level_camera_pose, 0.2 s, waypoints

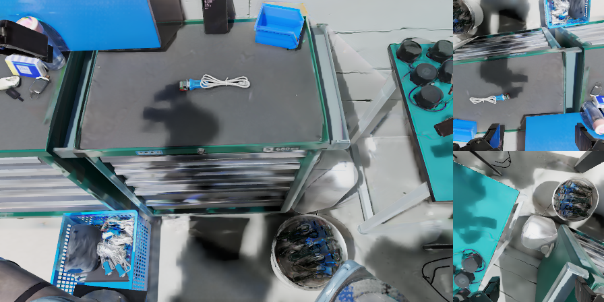R 443 553 329, -1 96 28, -91 11 -40, 87. L -311 335 326, 7 88 48, -99 1 12, 88. Camera 751, -3 90 44, 100 4 0
R611638332499596528409511460087 L422584332507588548401501512088

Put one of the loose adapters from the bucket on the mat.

R604668330498599516424509435087
